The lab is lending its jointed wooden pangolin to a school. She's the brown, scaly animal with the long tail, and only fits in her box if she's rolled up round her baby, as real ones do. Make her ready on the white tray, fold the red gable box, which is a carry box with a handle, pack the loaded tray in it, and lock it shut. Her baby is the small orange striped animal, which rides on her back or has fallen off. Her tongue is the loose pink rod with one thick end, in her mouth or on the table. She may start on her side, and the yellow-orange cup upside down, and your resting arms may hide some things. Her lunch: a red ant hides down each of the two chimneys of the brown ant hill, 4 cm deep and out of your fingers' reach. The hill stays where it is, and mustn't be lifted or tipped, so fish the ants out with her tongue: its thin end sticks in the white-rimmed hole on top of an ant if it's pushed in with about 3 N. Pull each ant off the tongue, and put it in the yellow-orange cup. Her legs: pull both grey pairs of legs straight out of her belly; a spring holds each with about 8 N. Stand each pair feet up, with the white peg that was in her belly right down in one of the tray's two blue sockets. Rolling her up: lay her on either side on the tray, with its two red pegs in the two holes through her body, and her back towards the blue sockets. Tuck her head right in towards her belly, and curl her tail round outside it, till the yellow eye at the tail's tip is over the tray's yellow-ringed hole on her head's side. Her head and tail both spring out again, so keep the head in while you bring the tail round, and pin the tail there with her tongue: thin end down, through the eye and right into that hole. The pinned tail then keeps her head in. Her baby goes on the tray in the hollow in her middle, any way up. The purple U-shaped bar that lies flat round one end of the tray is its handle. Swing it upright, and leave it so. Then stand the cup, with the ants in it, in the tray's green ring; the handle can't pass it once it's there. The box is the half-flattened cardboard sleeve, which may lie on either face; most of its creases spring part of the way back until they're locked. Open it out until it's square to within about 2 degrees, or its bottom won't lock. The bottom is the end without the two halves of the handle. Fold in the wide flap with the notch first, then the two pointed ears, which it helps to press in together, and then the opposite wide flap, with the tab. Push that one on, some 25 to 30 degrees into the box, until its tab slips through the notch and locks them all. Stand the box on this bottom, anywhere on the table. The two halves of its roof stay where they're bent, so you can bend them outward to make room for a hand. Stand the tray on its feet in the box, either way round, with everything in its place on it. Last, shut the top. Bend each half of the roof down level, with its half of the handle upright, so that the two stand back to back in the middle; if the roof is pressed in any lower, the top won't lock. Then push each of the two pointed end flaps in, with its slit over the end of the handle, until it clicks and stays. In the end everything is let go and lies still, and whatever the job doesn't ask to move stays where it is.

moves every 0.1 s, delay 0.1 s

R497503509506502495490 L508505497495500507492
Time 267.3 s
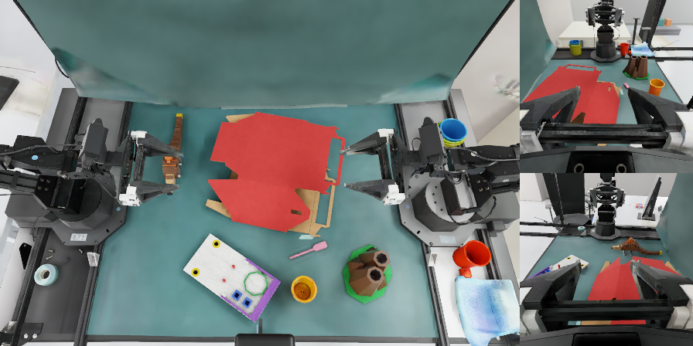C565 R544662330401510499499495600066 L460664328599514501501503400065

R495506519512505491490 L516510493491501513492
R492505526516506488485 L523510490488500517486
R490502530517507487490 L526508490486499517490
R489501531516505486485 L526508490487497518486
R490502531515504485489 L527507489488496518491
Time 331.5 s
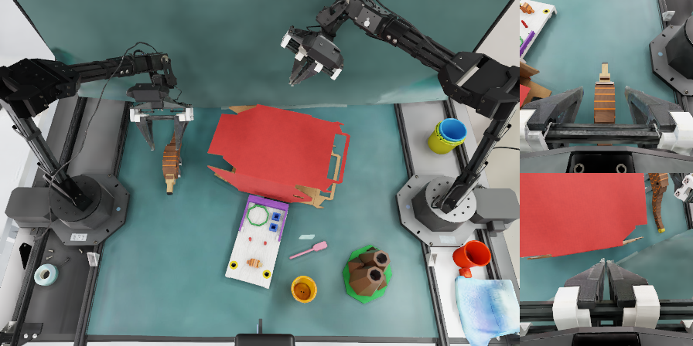C565 R520673395452584474414461534000 L439700361503559420400502498056

L498510501497499500500
L498510501
L499509501
L498507501
L498503500
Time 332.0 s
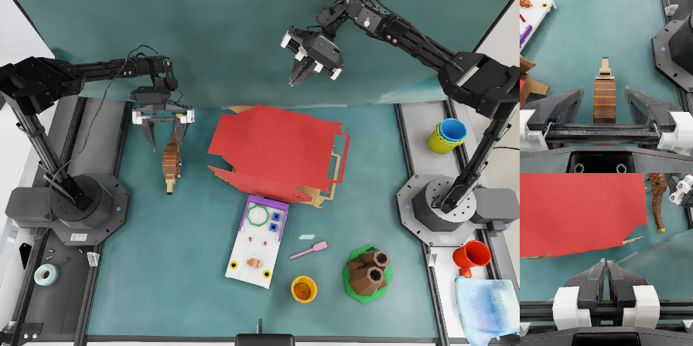C565 R520673395452584474414461534000 L439704362503559419400502498056

L498502499
L498501499
L498501499
L498501499
L498501499
L498501499
L498500499
hold
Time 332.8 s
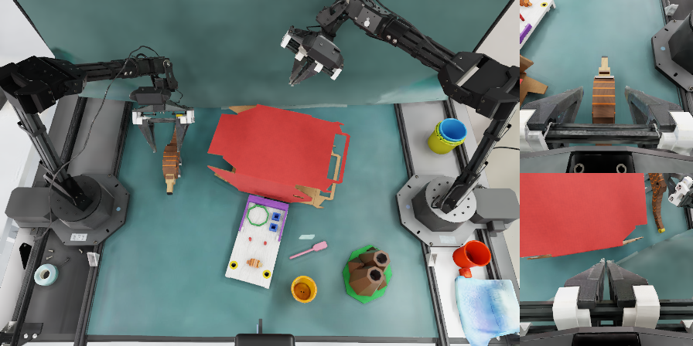C565 R520673395452584474414461534000 L439704362503558419400502497056

hold
hold
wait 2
L501509501
L501517502
L501520503
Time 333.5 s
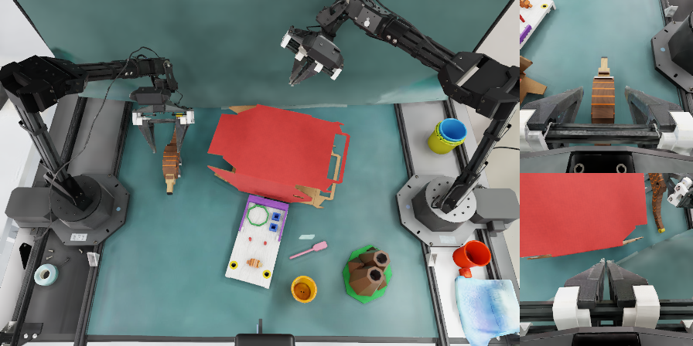C565 R520673395452584474414461534000 L439706362503557418400502497056

L501519502
L500517501
L500516500
L499514500
L499511500
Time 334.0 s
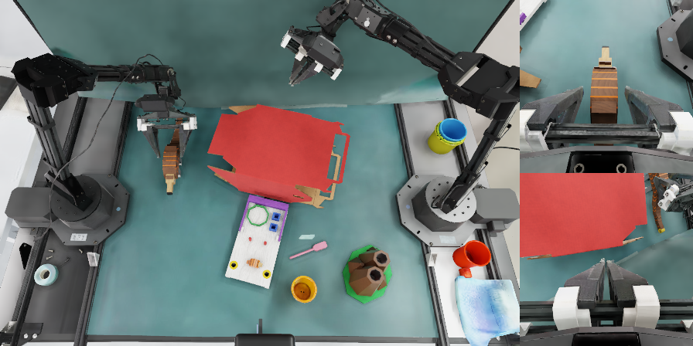C565 R520673395452584474414461534000 L439713362504557418400502497056

L499510500
L499509500
L499509500
L499509500
L499507500
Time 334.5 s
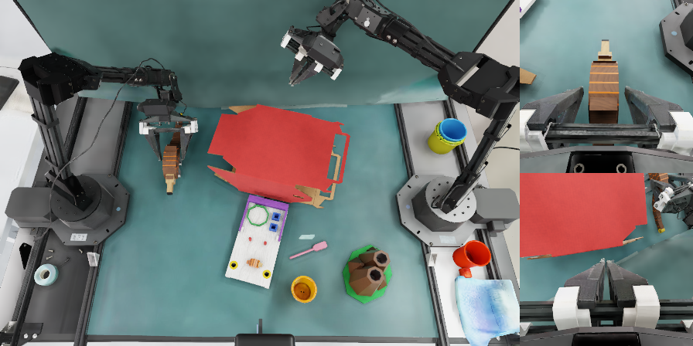C565 R520673395452584474414461534000 L439717362504557418400502497056

L499504500
hold
hold
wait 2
L500500500501501500460
L500500500500501500460
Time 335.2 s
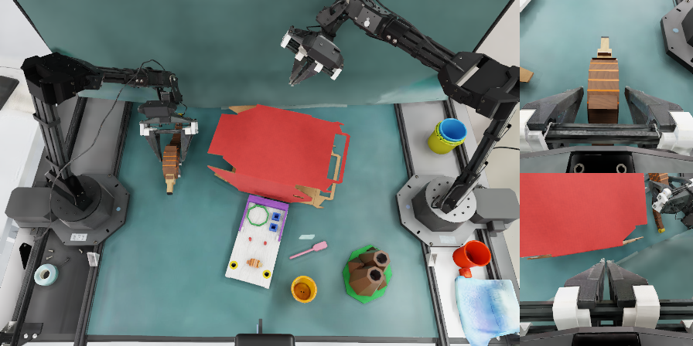C565 R520673395452584474414461534000 L439718362503557418400502497050

L500500500500501500460
L500500500500500500465
L500500500500500500465
L500500500500500500465
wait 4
L500484499
L500470498
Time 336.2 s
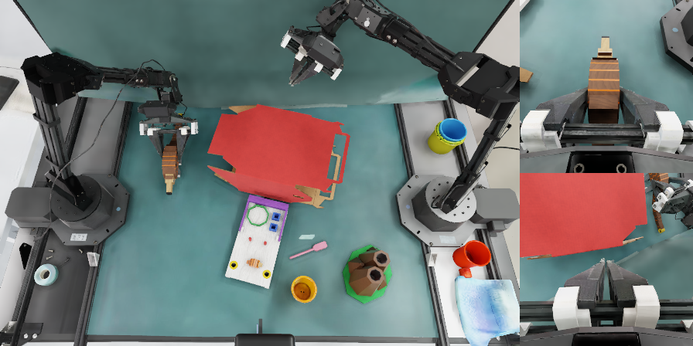C565 R520673395452584474414461534000 L438718362503557418400502497036

L501468498
L501464497
L502460498
L503465498
L505463497
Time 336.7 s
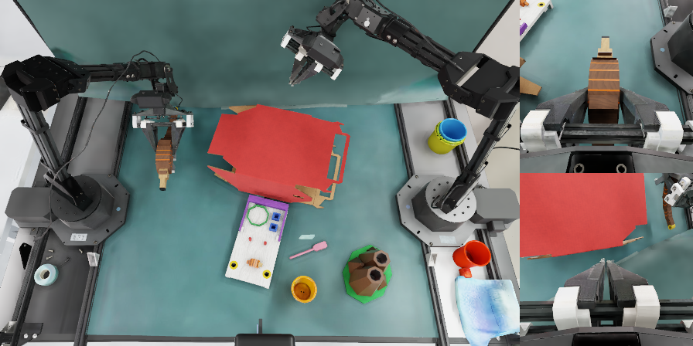C565 R520673395452584474414461534000 L437706361503556417400500497036

L506460494
L506465495
L507473494508501496490
L508478494514501494490
L509481493520501491490
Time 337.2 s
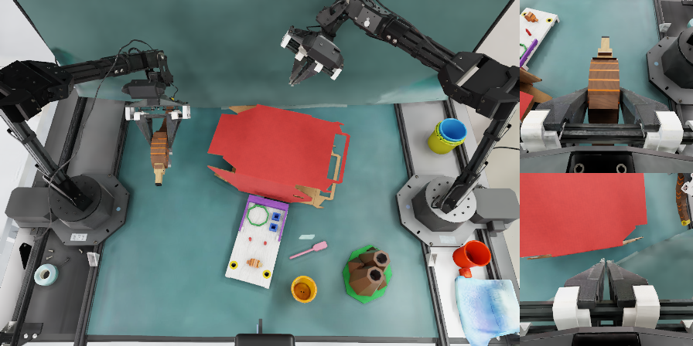C565 R520673395452584474414461534000 L438694359504559420400502497036

L507485492521501490490
L507488492522501489490
L507489492522501489490
L508489490521503488490
L508490489521503488490
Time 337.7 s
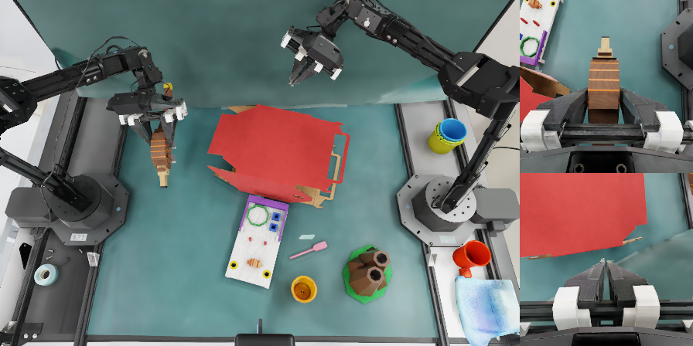C565 R520673395452584474414461534000 L441689356513580441401517501036

L509490489520504488490
L510489489520504487490
L510489488519505486490
L510489488519505486490
L511489488518506485490
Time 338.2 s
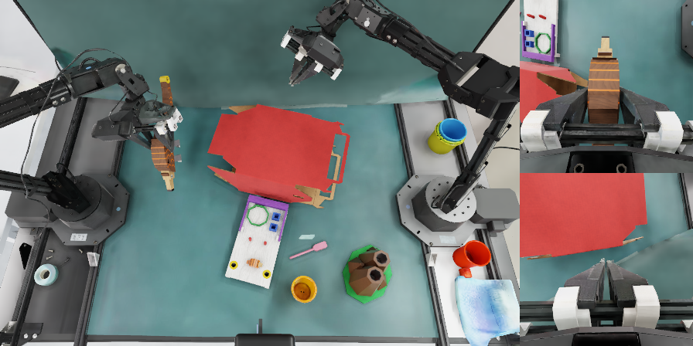C565 R520673395452584474414461534000 L444685351526590466407533514036

L512489488518506485490
L512489488517506484490
L512489488517506483490
L512488487515506483490
L513487487515507482490
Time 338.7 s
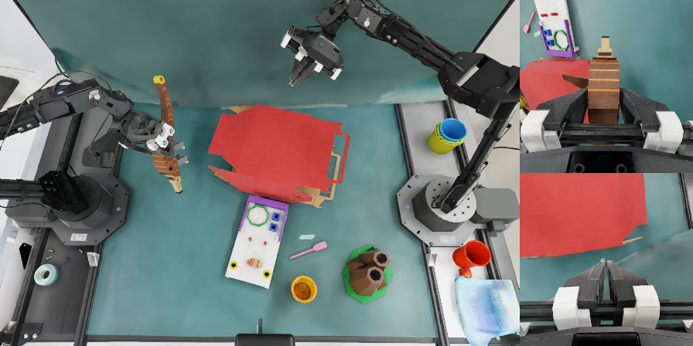C565 R520673395452584474414461534000 L447681346544589486418546533036

R502495486504497501500 L512488488512506484490
R505489473508494501500 L512489490510506486490
R506483461511492502500 L511490491509505488490
R504484466509493501500 L509493494506503491490
R504486467509492502500 L509492492506504490490
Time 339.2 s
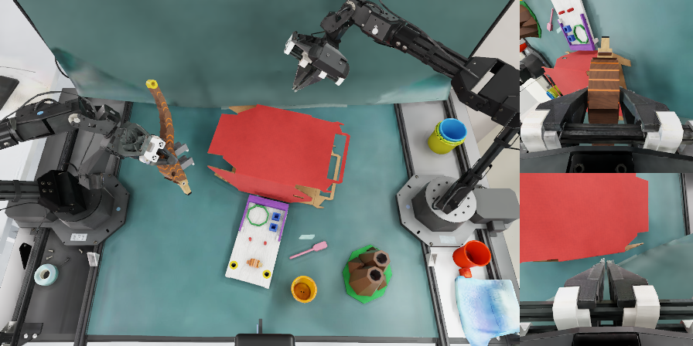C565 R522670387452585478413458527000 L451677341561579495432555549036

R506486466511491502500 L510491491507504489490
R507484461512490503500 L512490489507505487490
R506483458513488504500 L513490486507506486490
R507485458513487504500 L513489486507507485490
R506487464511489504500 L512490487507506487490
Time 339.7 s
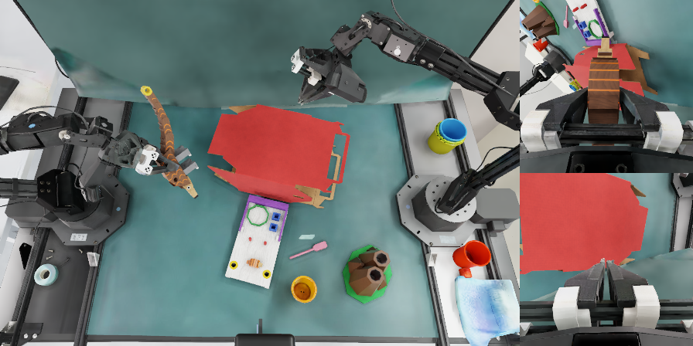C565 R524663373451586485413452507000 L453674337573569498446559560036

R504488464511489504500 L513490485507507486490
R503489462512487505500 L514490483507508484490
R502491468510488504500 L513490485505507486490
R499492466510487505514 L514490483505507486490
R497493465511487505506 L515491480506508485490
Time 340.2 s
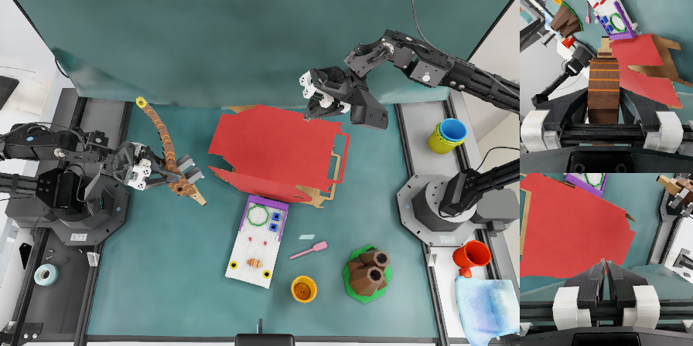C565 R525657358447584490417446484001 L457672330584554495465560572036

R496495470509489504500 L513491481504507487490
R493495468509487504500 L514492479504508486490
R491496467510486504507 L516492477505509485490
R492497471508488504507 L514494479504507488490
R489497469508487504512 L515495475503508487490
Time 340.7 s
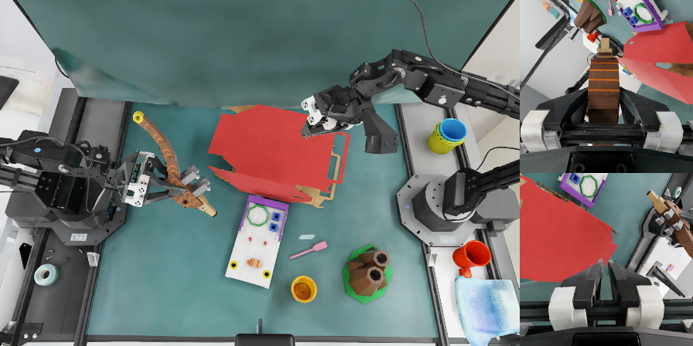C565 R523653344442581491427443462007 L462670321592538488486558580036

R486498468509486504509 L517496472504509486490
R487499470508487503505 L516495475504508487490
R484497468508487505509 L516495472504509487490
R480497467509486505509 L517496470504509486490
R480497470508487505505 L516496471503509487490
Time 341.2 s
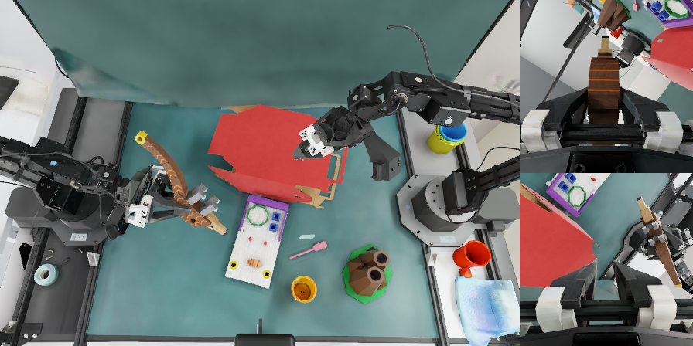C565 R519651331439578489439444444022 L467670311595523479506553584036

R480496467508487505509 L515496468502510486490
R479495466509487506509 L517495467502510485490
R480495467509488506506 L515495469501510486490
R479495464509487507510 L509494478500507491490
R478495463509487507509 L506493488499503495490
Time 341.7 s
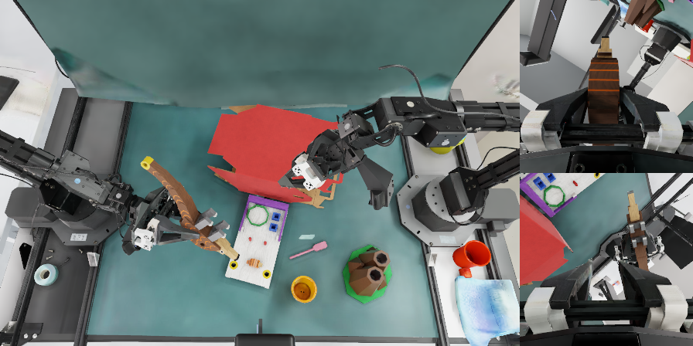C565 R512649317435575485456447428035 L472671299594508467526546585036

R478495465508488507506 L504492493498501497490
R475500466508489506507 L504491495498501497490
R474504469507491506506 L503491495498501497490
R478505476506493504500 L504491495498501497490
R480508483504496503500 L504491495498501497490
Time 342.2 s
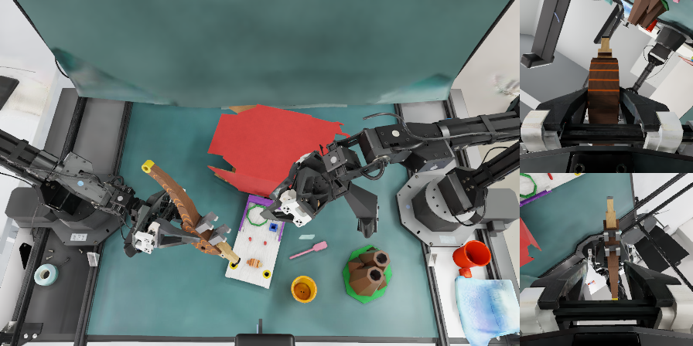C565 R504649303432571482472452417047 L473672298594507466527546585036

R481510490502498502500 L504492496499501497490
R482512493 L504491496498501497490
R488507494 L503491496498501497490
R490505495 L503491495498501497490
R490504495 L503492496498501497490
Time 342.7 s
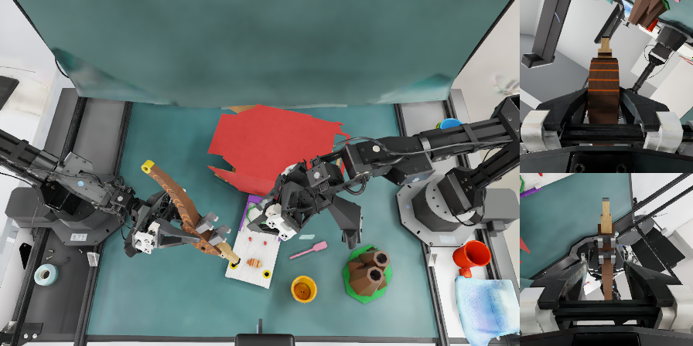C565 R498653300431570482474453416048 L473672298594507465528546585036

R489505495 L503492496498501497490
R490505495 L503493496
R490504495 L503493496
R491504495 L503493496
R491503495 L503493496
